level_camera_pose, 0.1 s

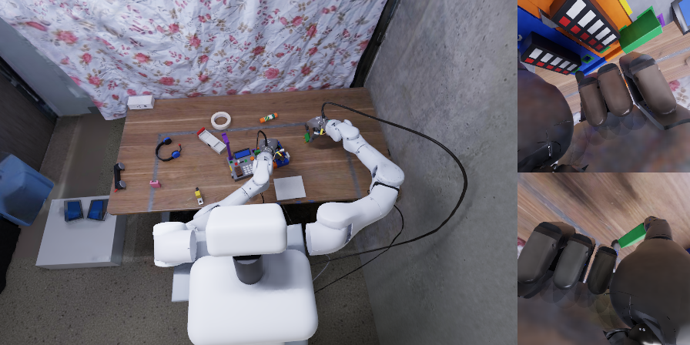R 254 1212 859, 0 100 1, 6 1 -100, 45, tips -48 -129 238, -49 -185 243, -20 -140 138, -1 -142 133, 16 -149 128. L 81 1257 782, 13 99 5, -36 0 93, 74, tips -95 121 213, -97 210 218, -43 152 124, -25 150 119, -8 162 112. Camera 1305, -1 88 47, 100 1 0
R563803465500600501506501400045t500500500i500500500m500500500r500500500l500500500 L520814445513599505464500593074t500500500i500500500m500500500r500500500l500500500

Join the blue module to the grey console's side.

R563803465500600501506501400000 L520816445513599505465500594076
